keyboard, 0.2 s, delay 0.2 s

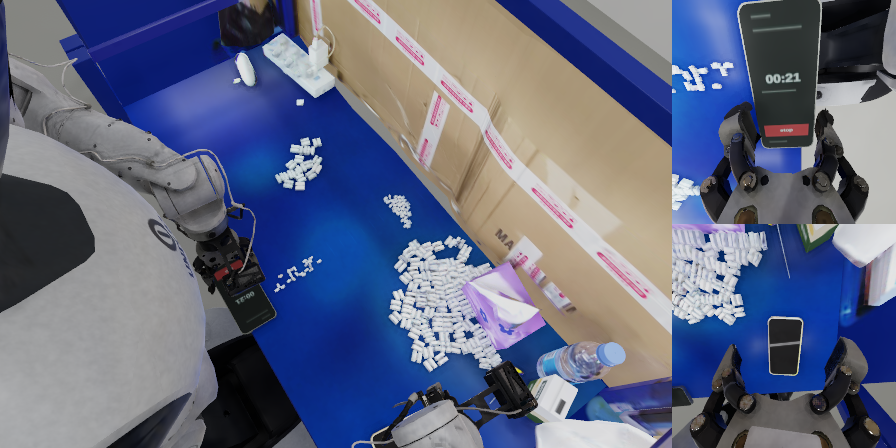R 191 762 19, 32 93 17, 46 1 -89, 120. L -205 840 287, 14 94 -32, -87 -4 -50, 79. Camera 855, 0 90 44, 100 0 0

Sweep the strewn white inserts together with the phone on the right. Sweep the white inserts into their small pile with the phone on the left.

L> d9 w5 x40
